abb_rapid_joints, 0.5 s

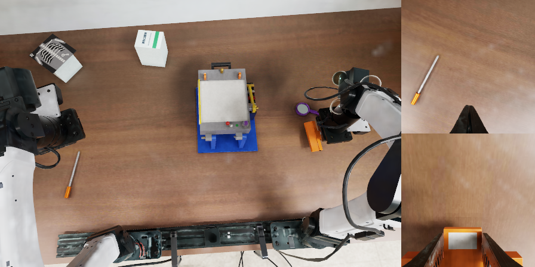R joints -18 101 59 -48 4 70, 279 -352 47, -2 -8 -100, -100 -3 2, 29. L joints 15 74 76 -71 -2 -4, 269 324 238, 33 10 -94, 30 -95 0, 0. Camera 61 30 791, 31 -1 -95, -7 -100 -1
T_ROB_R: MoveAbsJ [-17.7,101.4,59.1,-48.3,4.3,70.1], vmax, fine, tool0;
T_ROB_R: g_MoveTo 29.3;
T_ROB_L: MoveAbsJ [14.5,74.3,75.5,-71.0,-1.7,-3.7], vmax, fine, tool0;
T_ROB_L: g_MoveTo 0.0;

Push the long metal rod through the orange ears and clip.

T_ROB_R: MoveAbsJ [-7.9,96.5,69.0,-58.4,4.5,66.9], vmax, fine, tool0;
T_ROB_R: g_MoveTo 0.0;
